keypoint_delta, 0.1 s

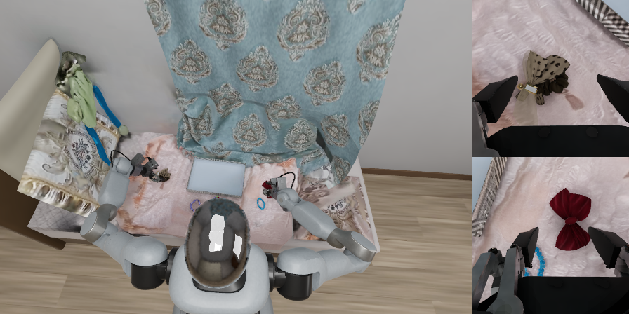R 231 1317 622, -12 84 53, 99 4 15, 65. L -410 1315 717, 44 84 32, 62 -2 -79, 98. Camera 1390, 2 84 54, 100 -3 0

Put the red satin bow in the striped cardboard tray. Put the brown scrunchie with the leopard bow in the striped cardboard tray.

R507499503502503500512499499 L494498506498505493495502502
